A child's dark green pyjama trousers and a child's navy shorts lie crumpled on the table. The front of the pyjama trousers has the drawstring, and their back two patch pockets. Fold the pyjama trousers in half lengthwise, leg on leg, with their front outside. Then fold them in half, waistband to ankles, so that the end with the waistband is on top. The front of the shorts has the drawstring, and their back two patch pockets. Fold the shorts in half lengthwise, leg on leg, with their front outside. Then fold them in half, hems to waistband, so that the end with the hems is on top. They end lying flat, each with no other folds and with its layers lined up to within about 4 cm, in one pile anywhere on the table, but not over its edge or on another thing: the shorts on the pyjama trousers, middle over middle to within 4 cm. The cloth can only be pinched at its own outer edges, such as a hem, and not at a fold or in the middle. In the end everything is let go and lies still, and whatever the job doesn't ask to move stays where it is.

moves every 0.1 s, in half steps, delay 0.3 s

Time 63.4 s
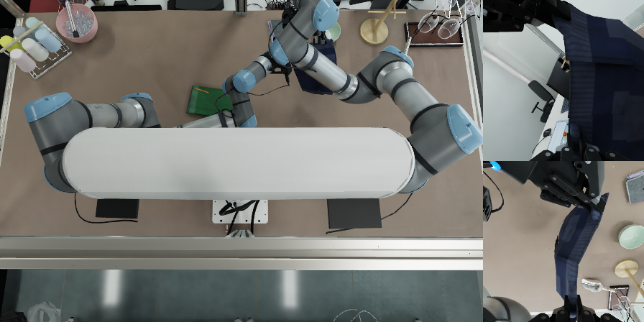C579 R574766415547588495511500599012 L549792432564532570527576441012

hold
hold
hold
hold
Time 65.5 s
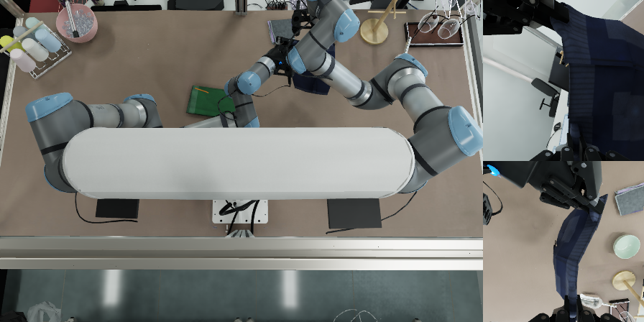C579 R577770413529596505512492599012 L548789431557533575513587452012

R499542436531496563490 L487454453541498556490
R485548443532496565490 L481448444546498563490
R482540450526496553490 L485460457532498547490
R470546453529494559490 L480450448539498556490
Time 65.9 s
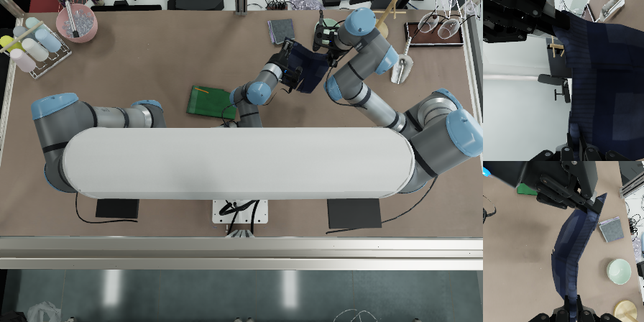C579 R580779406495597524516477596012 L547782425544531584483595474012

R473538459524496550490 L485462459529498543490
R462534470526494555490 L480452464532498547490
R454532481527494557490 L474446469534496550490
R450514502524492554490 L470440487531496545490
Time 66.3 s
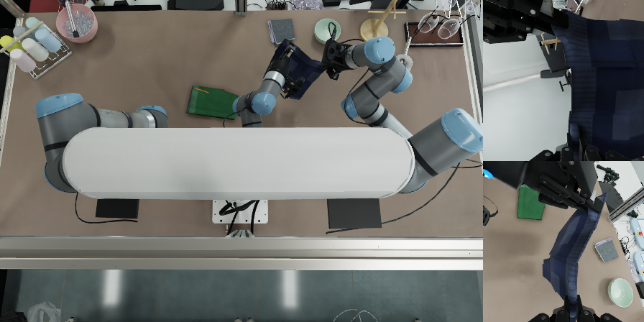C579 R578784401471589536521469593012 L544777420537526589461592489012

R450498518521492546490 L466434504527494541490
R457478531514492533490 L468436520517494528490
R467466542508492519490 L469440532510494517490
R475462543503492510490 L474446537505494509490
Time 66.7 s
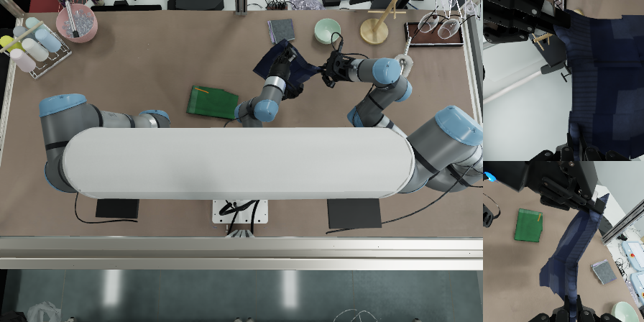C579 R572788399452576544526464590012 L542771416531521593444583500012

R482460540502494504490 L478452537502494504490
R490468531 L485462528
R495476523 L490470521
R498484514500498500538 L493478513
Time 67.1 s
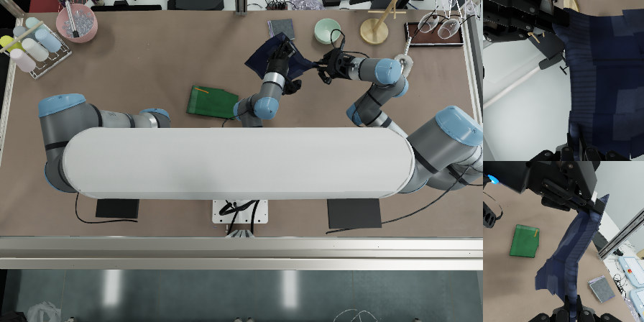C579 R568785403442568545527463589012 L538765419527518595436577503012

R499490508500500500538 L497484508
R500494504500500500538 L498490504
R500498502500500500538 L498492502
R502500502500500500531 L500494502
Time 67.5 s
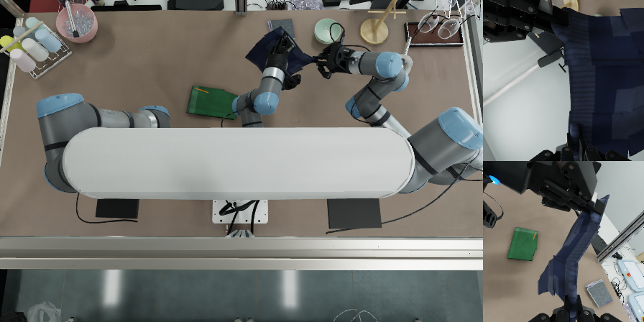C579 R567781406441568545526463589012 L537761422525518595436577503012

R502500500500500500516 L500494502
L500494502
hold
hold
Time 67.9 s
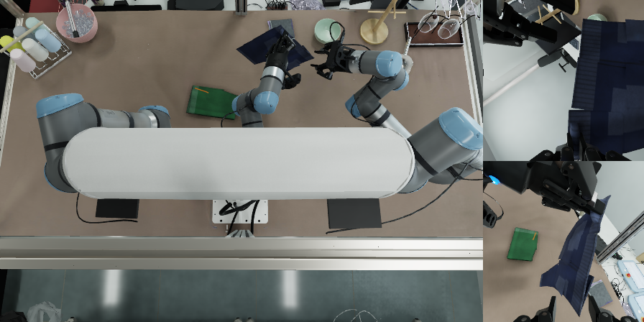C579 R567781407441568545526463589049 L536761422525518595436577503012

hold
hold
hold
hold
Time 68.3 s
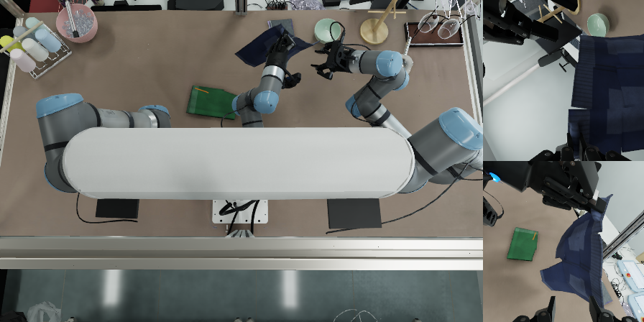C579 R567781407441568545526463589049 L536760422526518595436577503012

hold
R513482488500500500520
R528464479500500500520
R548468464515510506521
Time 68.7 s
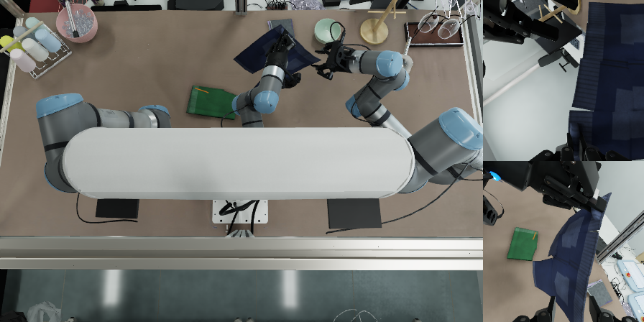C579 R567781407441568545526463589049 L536760422526518595436577503012

R563478454530518513521
R556520461549530521496
R543530469546528519486
R530558478555534524486
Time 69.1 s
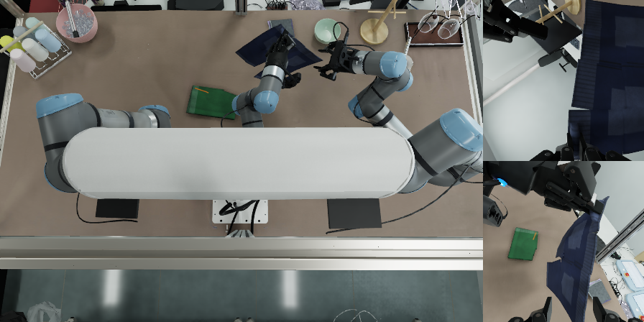C579 R570779404442566547527462588065 L536760422526518595436577503012

R520552484545528521485
R517572488553532524480
R517564490542528519486
R519586488555536524486
